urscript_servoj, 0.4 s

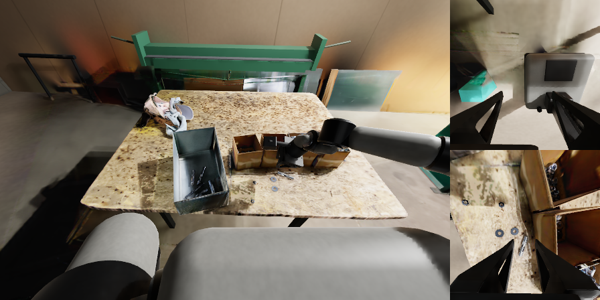R joints -41 67 -57 -130 10 48 -37, 452 -150 102, 25 25 -94, 96 -18 21, 37. L joints 41 16 3 -89 -1 37 -6, 167 234 -341, 14 0 -99, 0 -100 0, 89. Torso joints 706. Base. Camera 63 60 564, 70 -1 -71, -1 -100 0
servoj([-0.7194, 1.1675, -0.9893, -2.2725, 0.1681, 0.8317, -0.6441]) # right
rq_move(149) # right
servoj([0.7213, 0.2873, 0.0608, -1.5576, -0.0098, 0.6431, -0.0996]) # left
rq_move(2) # left
set_torso([0.706])
set_base([0.000, 0.000, 0.0000])

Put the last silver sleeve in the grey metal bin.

servoj([-0.5428, 1.2680, -0.8877, -2.2273, 0.4096, 0.8191, -0.3719]) # right
rq_move(147) # right
